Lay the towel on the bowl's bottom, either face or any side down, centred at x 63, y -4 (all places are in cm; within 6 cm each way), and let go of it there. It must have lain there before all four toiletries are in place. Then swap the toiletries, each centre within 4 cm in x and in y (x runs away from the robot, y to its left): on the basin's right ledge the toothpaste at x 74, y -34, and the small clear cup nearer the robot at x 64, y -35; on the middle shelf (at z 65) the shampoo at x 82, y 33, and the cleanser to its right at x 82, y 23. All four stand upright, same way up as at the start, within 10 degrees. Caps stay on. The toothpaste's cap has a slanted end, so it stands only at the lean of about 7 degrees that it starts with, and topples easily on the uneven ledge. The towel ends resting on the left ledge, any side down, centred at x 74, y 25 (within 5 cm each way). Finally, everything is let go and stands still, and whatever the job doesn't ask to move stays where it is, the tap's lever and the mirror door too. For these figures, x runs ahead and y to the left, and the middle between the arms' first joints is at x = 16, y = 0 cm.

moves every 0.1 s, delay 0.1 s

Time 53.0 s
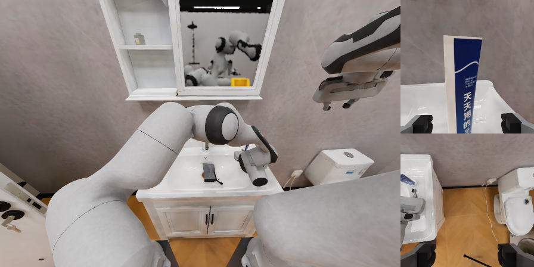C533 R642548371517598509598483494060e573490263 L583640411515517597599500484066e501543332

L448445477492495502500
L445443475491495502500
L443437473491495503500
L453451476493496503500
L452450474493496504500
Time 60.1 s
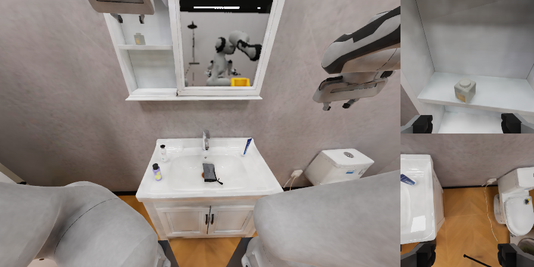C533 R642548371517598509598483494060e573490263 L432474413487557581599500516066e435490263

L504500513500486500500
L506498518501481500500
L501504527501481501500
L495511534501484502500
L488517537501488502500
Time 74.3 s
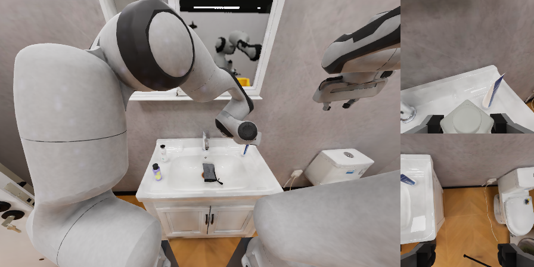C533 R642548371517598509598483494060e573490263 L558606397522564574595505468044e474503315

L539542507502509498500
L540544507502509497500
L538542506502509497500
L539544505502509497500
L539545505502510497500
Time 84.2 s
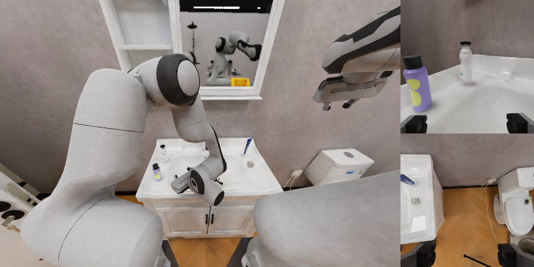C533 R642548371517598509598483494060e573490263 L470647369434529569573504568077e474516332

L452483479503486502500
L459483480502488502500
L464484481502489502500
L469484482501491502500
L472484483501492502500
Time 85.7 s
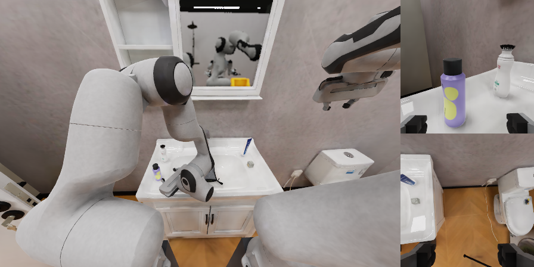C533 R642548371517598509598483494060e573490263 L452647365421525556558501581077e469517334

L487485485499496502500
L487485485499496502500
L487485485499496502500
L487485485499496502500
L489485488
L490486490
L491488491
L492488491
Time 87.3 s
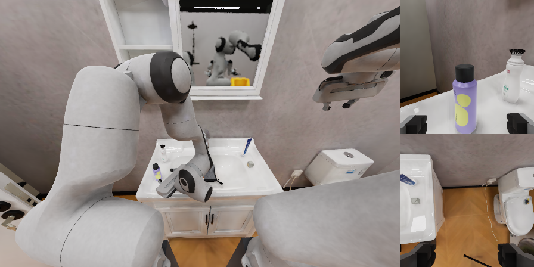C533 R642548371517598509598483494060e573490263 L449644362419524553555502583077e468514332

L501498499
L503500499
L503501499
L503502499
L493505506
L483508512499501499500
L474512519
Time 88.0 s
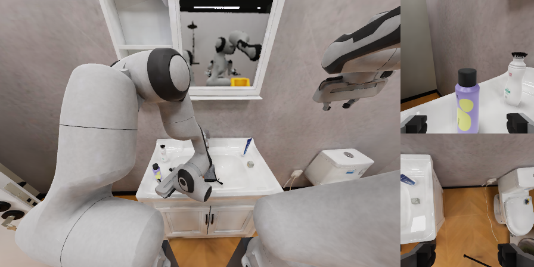C533 R642548371517598509598483494060e573490263 L448642362419523553555502584077e467513331

L470515523
L473516521
L478517519
L485517518
L489517518
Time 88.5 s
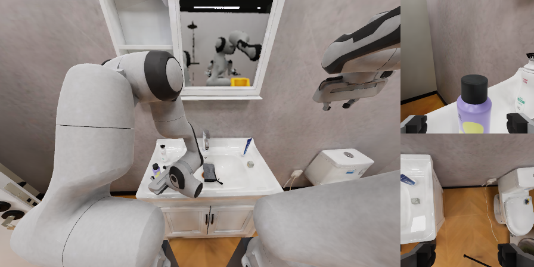C533 R642548371517598509598483494060e573490263 L437643367418523553554501584077e463513332

L492518517
L494518515
L494518514
L494519514
L493520514
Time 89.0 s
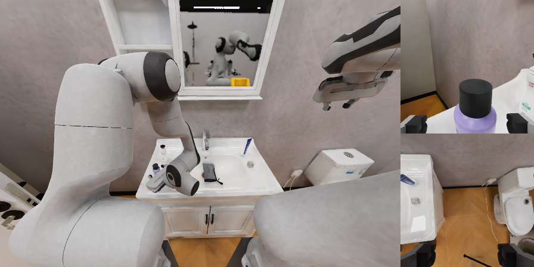C533 R642548371517598509598483494060e573490263 L434644369418523553555500584077e461514333

L493520515
L494520513
L497520512
L499520510
L500520509
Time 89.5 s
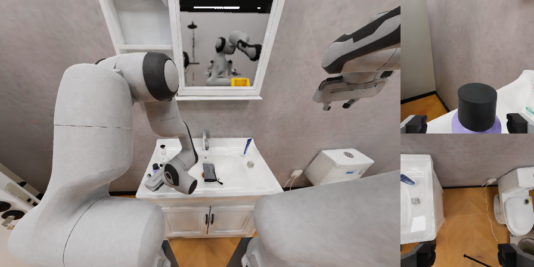C533 R642548371517598509598483494060e573490263 L432644371418523553554500584077e460514333

L501520509
L501520509
L500519507
L500517506
L499515505
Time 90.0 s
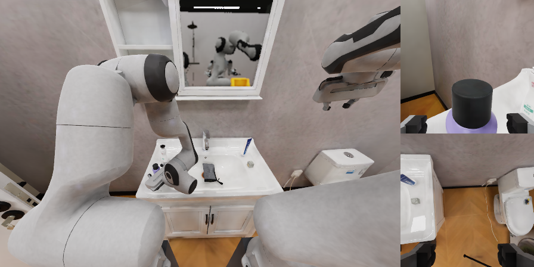C533 R642548371517598509598483494060e573490263 L432645372419523554555500583077e460515334

L499513504
L499510503
L500508503
L500507503
L500507503
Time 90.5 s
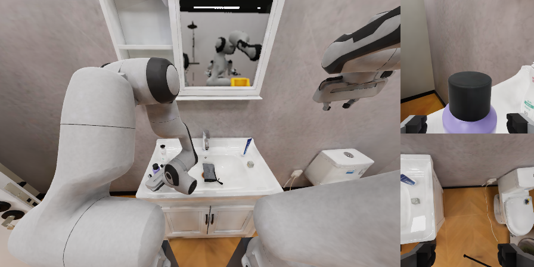C533 R642548371517598509598483494060e573490263 L432647373419524554555501583077e460516335

L500507502
L500507502
L500507502
L500506502
L500506502
L500505502
L500505502
L500505501
L500505501
L500505501
L500505501
L500505501
L500505501500500500494
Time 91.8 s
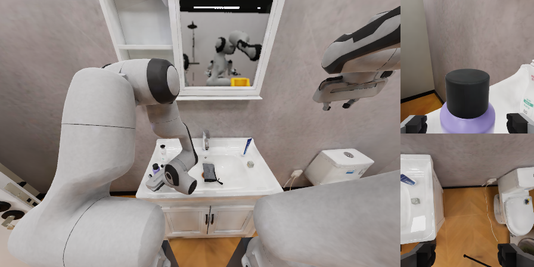C533 R642548371517598509598483494060e573490263 L432648373419524554556501583077e460517336

L499504501500500500494
L500502501500500500489
L500501501501500500489
L500500501501500500489
L500499500501500500489
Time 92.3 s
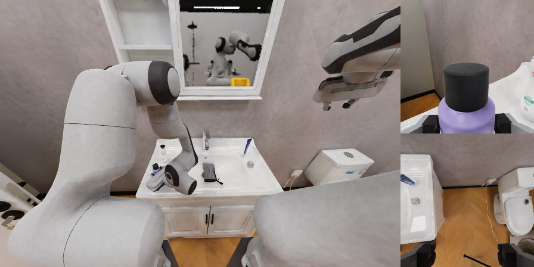C533 R642548371517598509598483494060e573490263 L432649373419524554556502583053e460518337

L500499500501500500489
L500499500501500500489
L500499500501500500489
L500499500501500500494
L500499500501500500494
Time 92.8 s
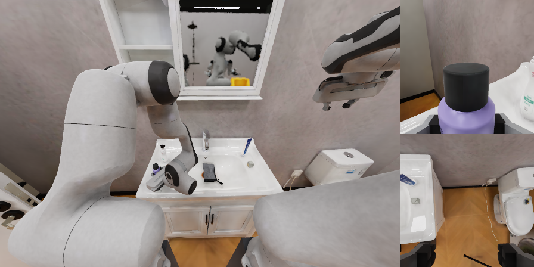C533 R642548371517598509598483494060e573490263 L432649373419524554556502583041e460518337

L500491500501500500494
L500483500501500500504
L500475500
L500467500
L501454499
L501444495
L503430491
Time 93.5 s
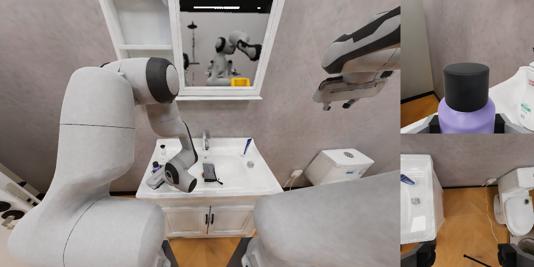C533 R642548371517598509598483494060e573490263 L432645375419523554556501583041e459514333

L504419486
L505414484
L504431483
L503432481
L502444480
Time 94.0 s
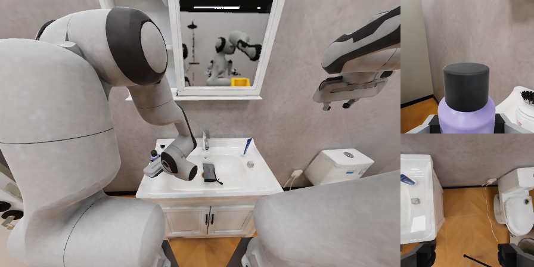C533 R642548371517598509598483494060e573490263 L433624377420524555556501583041e458499315

L502451481
L501464483
L501475483
L500485484
L500490485
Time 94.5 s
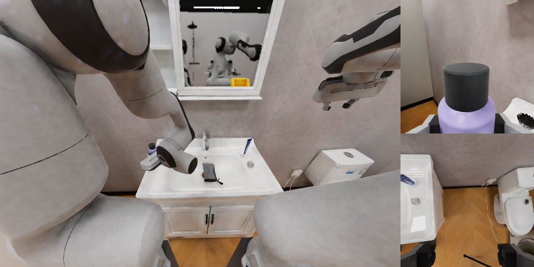C533 R642548371517598509598483494060e573490263 L434612376420523555557501582041e457492300

L500491486
L501491487
L501491487
L501491487
L501491487
L501480491
L500467498
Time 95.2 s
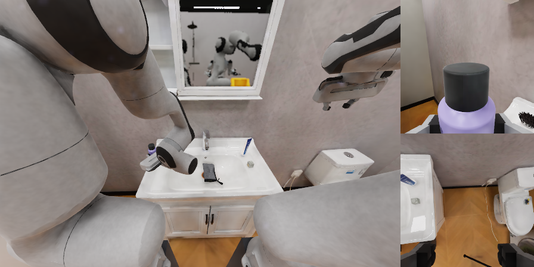C533 R642548371517598509598483494060e573490263 L434612374419524554556501583041e457492298

L499447509
L498432516501501500500
L498422519
L498417520502502499500
L497416518502503499500
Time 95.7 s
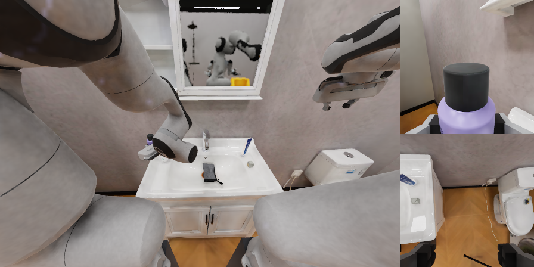C533 R642548371517598509598483494060e573490263 L434597379420524555557504582041e456489283

L497417516502505499500
L497418512501506499500
L498419509501507499500
L499419503501509499500
L500419499501511499500
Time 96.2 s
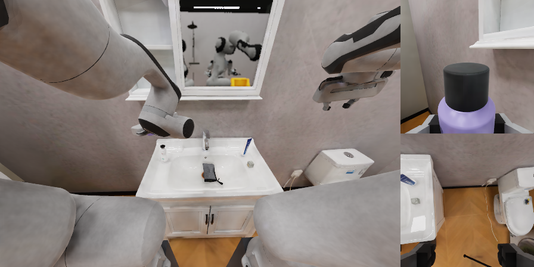C533 R642548371517598509598483494060e573490263 L434568385424523561563504577041e454490259

L500420491501513498500
L501420485502515499500
L500420484502516499500
L500420485502516499500
L499421494502514498500
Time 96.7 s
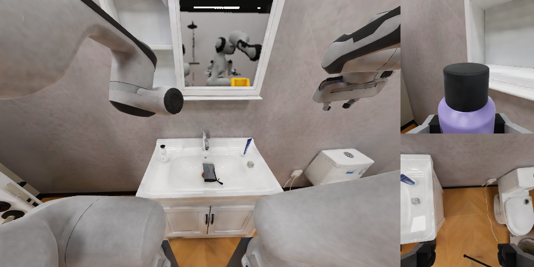C533 R642548371517598509598483494060e573490263 L434541384436524573576505565041e451497237

L498422504502513498500
L497427516502510498500
L497432525501508498500
L497437533500507498500
L497441541499506497500
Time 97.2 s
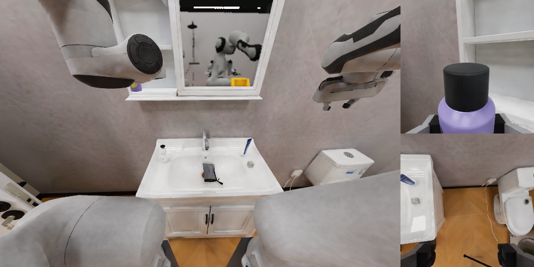C533 R642548371517598509598483494060e573490263 L433513383447521582584504554041e447502229

L495445550499504497500
L494447557499503497500
L494449562499502497500
L494449564499502497500
L493449564499502498500
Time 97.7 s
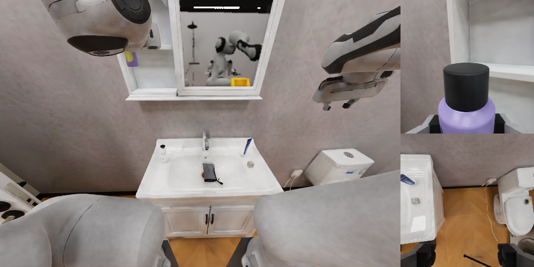C533 R642548371517598509598483494060e573490263 L431493395450522584586502551041e444496239

L493448564
L492447563
L492447563500501498500
L489456563
L486465562
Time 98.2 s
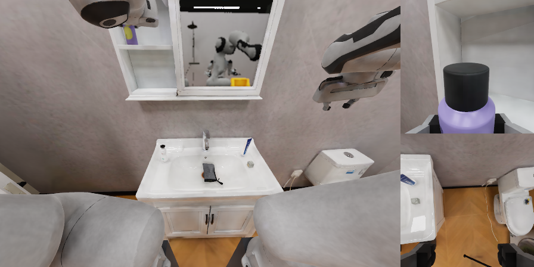C533 R642548371517598509598483494060e573490263 L428475411452523585587501549041e444490257

L489478551
L487487550
L485492550
L481495552
L480497553
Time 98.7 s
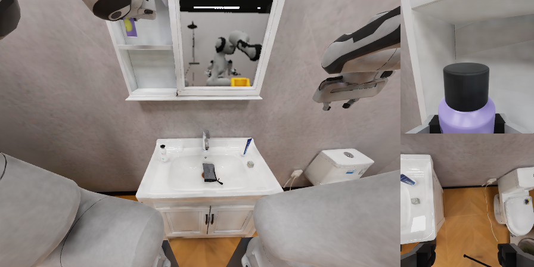C533 R642548371517598509598483494060e573490263 L423469426452524585587500549041e445488272

L485498545
L488500541
L491501536
L492500530
L494502524
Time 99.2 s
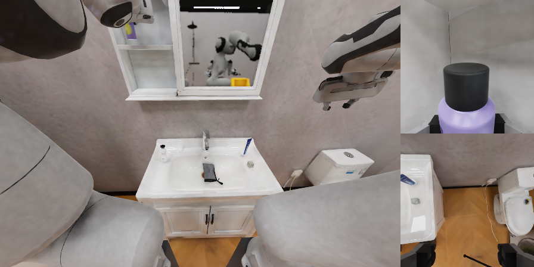C533 R642548371517598509598483494060e573490263 L417470437452524585587500549041e446489284

L496505519
L497504515
L498505512
L498505511
L498507510
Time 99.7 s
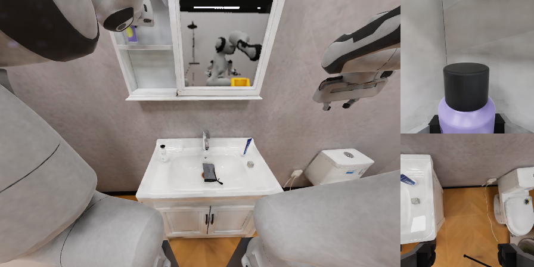C533 R642548371517598509598483494060e573490263 L416472440453524585587501549041e446489287

L498509509
L498511509
L498512508
L498510507
L498507507
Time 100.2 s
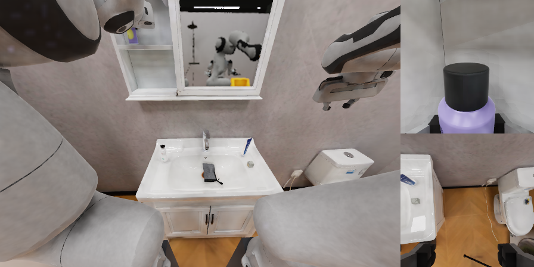C533 R642548371517598509598483494060e573490263 L416474441453524585587502548041e446489288

L498505506
L498504506
L498504506
L498504506
L498504506
L498504506
L499503505
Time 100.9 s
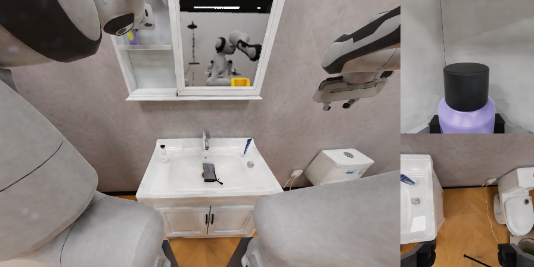C533 R642548371517598509598483494060e573490263 L416475442453524585587501549041e446489288

L500502504
L500502504
L500502504
L500502504
L500502504
L500502504
L500502504
L500502504
L500502503
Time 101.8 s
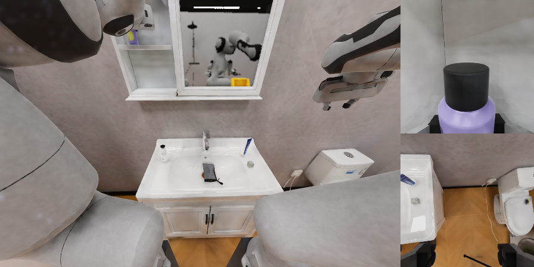C533 R642548371517598509598483494060e573490263 L416475442452523585587500549041e446489289

L501502502
L501502501
L501502500
L501502500
L501502500
L501502500500500500515
L501502500500500500515
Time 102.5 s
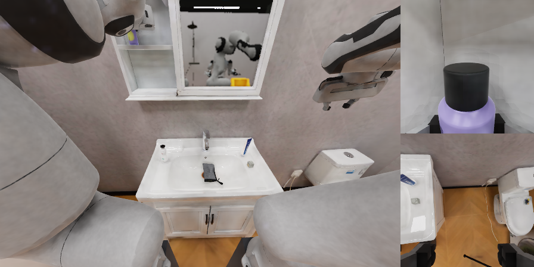C533 R642548371517598509598483494060e573490263 L416475443452523585587500549042e446490290

L501502500500500500512
L501498498
L501493495
L501491494
L501490493
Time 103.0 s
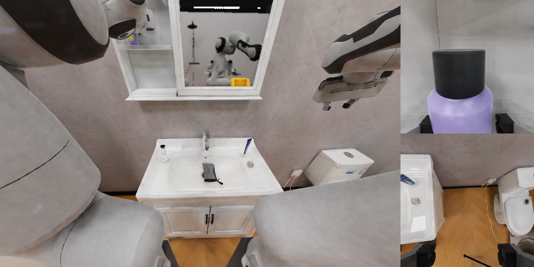C533 R642548371517598509598483494060e573490263 L416478444452524584587501549055e446490291

L501490493
L507488484
L512487474
L519484461
L523483449
L525489437500500499521
L526495430499500498521
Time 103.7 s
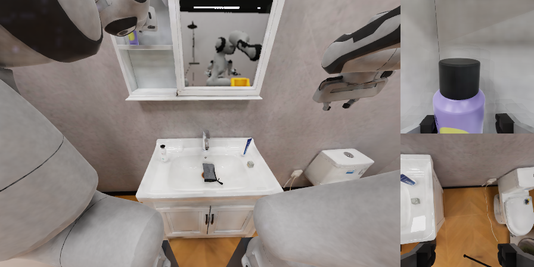C533 R642548371517598509598483494060e573490263 L419475441452521585587501549060e446489287

L522506428498501498511
L519515428
L515520433
L513524434
L512525435
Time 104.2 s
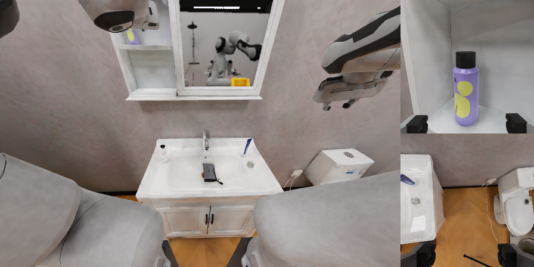C533 R642548371517598509598483494060e573490263 L426478425453523585588499548075e444488270

L511524438
L511524436499498501500
L511524435
L510522437
L511524436
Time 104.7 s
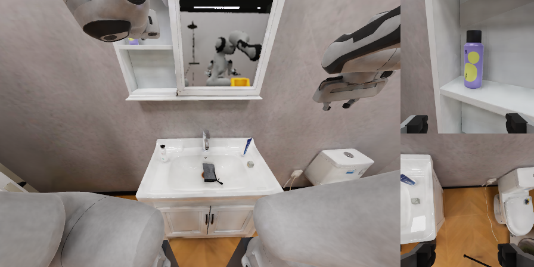C533 R642548371517598509598483494060e573490263 L428487411453524585588499548075e443491255

L510525435
L510524438500498502500
L510527439500498503500
L510530440500497503500
L510530443500497503500
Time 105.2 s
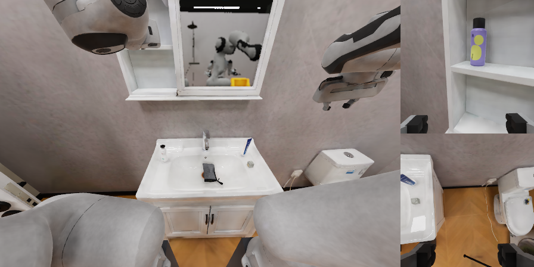C533 R642548371517598509598483494060e573490263 L431496396454525585588499548075e443496241

L510535446500497503500
L510538449501497503500
L509538454501497503500
L509541460501496504500
L508544465501496504500
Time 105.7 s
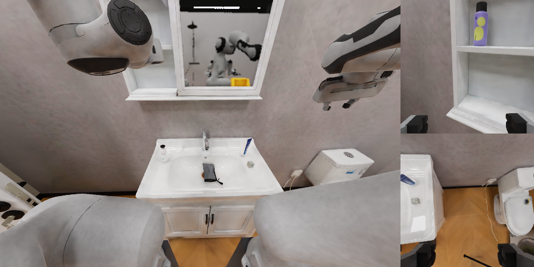C533 R642548371517598509598483494060e573490263 L435508385453526584587498549075e444501230

L508542469501496504500
L507544477501496504500
L506544483501496504500
L505541487501495504500
L505542494501495504500
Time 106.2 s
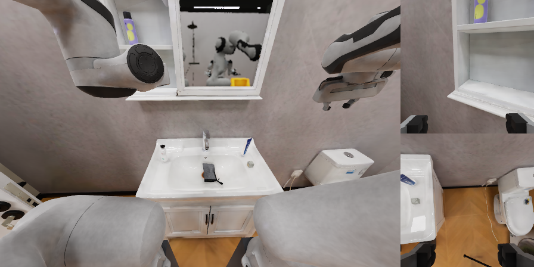C533 R642548371517598509598483494060e573490263 L438525381452526584586499550075e447503227

L504543502501495504500
L503542508500496504500
L503544515499496504500
L503544519499495504500
L502541520499495504500
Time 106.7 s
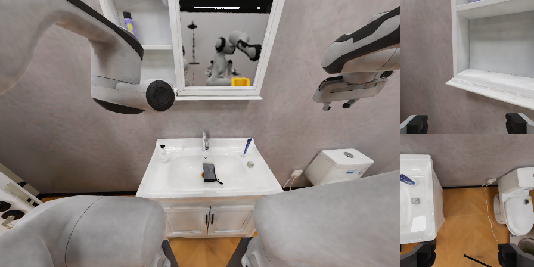C533 R642548371517598509598483494060e573490263 L440540383449524583585498553075e450500233

L503541522499496504500
L504540523500497504500
L504536523500497504500
L505537523500497504500
L507539522500497504500
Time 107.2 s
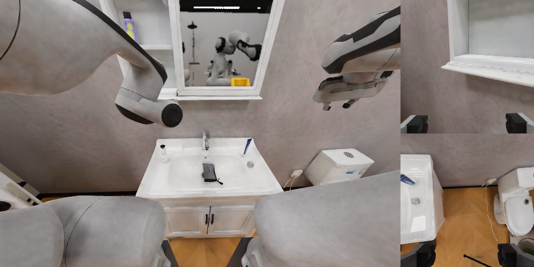C533 R642548371517598509598483494060e573490263 L441556390446524580583500556075e451492248

L507537520501498504500
L508540519501498504500
L508542518501498504500
L507540516501498504500
L507541514501498504500
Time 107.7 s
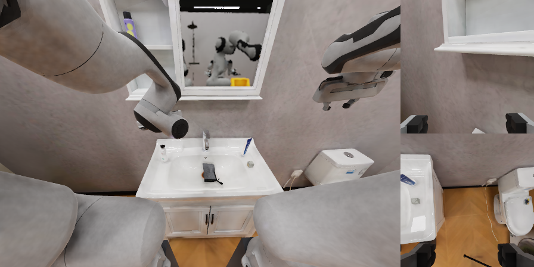C533 R642548371517598509598483494060e573490263 L442571396443524579581500559075e452489266

L507543513501498503500
L507540512501498503500
L507542510501498504500
L507543509501498504500
L507540507501498504500
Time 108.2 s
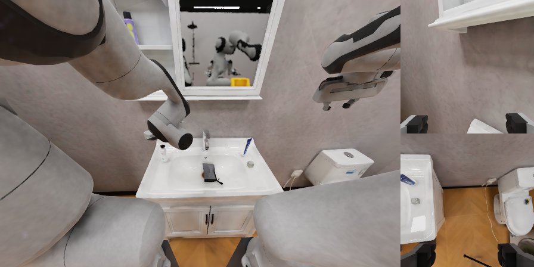C533 R642548371517598509598483494060e573490263 L443588399441523577579501561075e454489284

L507542505501498503500
L507543504501499503500
L506540503502499504500
L506542501502499504500
L506543499502498504500
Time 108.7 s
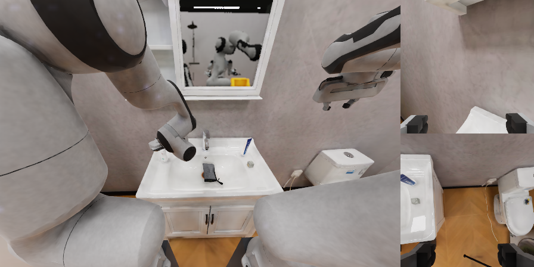C533 R642548371517598509598483494060e573490263 L445605399439522576578501562075e456493301

L506541499501498503500
L506542499501499503500
L506543498502499504500
L506540498502499504500
L506538498502498504500
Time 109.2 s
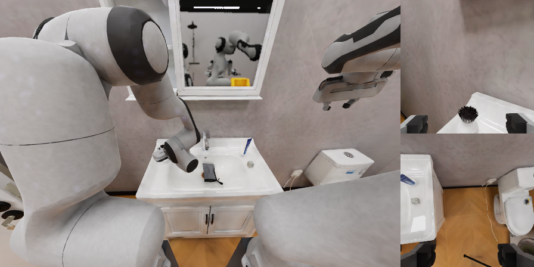C533 R642548371517598509598483494060e573490263 L445622398437521575577502564075e459501317

L506534499501499503500
L506528500501499503500
L505522500502499503500
L504515500502499503500
L504507501502499503500
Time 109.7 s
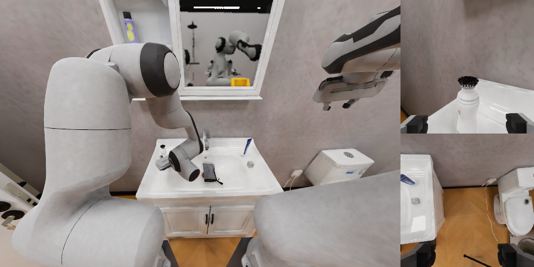C533 R642548371517598509598483494060e573490263 L446635396436521574576502565075e462510329

L504504501502499503500
L504502501502499503500
L504502500501499503500
L504503499501499503500
L503504499501499503500
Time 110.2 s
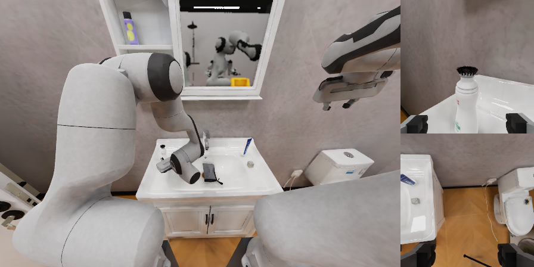C533 R642548371517598509598483494060e573490263 L447640396436520574576502565075e463514333

L503504499502499503500
L503502499502499503500
L503499500502499503500
L503496500
L503494500
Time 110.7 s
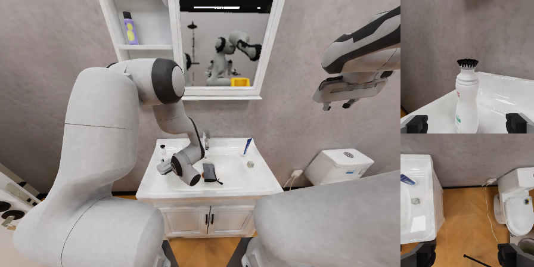C533 R642548371517598509598483494060e573490263 L447643396436520574576502565075e463516335

L503493500
L503493500
L503493500
L503494499
L502496499
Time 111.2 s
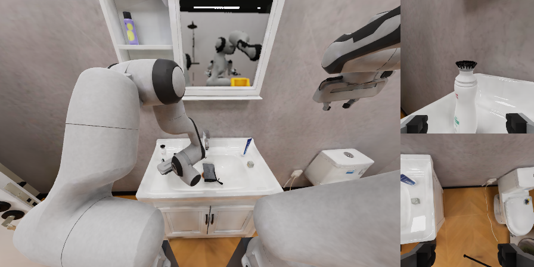C533 R642548371517598509598483494060e573490263 L448642397436518575576502565075e464517335

L500497498
L498498498
L498498498
L498498498
L498498498
L498498498
L498498498
L499499499
